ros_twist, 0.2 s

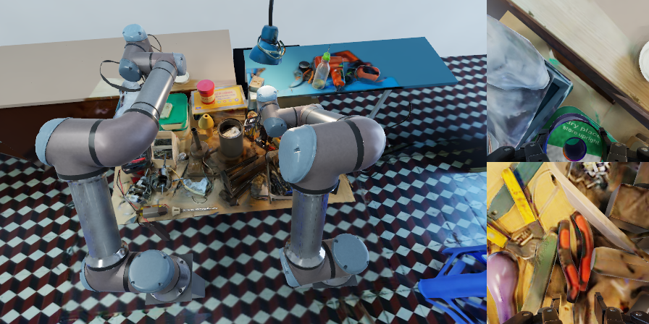R 542 -128 25, -6 -6 -100, -67 74 -1, 40. L 766 342 178, 8 -1 -100, 64 -77 6, 57. Camera -118 30 1006, 50 -3 -86, -8 -100 -1

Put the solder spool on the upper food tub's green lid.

right_twist: {linear: {x: -0.001, y: 0.000, z: -0.007}, angular: {x: 0.00, y: 0.00, z: 0.00}}
right_gripper: {position: 0.040}
left_twist: {linear: {x: -0.001, y: -0.002, z: -0.013}, angular: {x: 0.00, y: 0.00, z: 0.00}}
left_gripper: {position: 0.018}
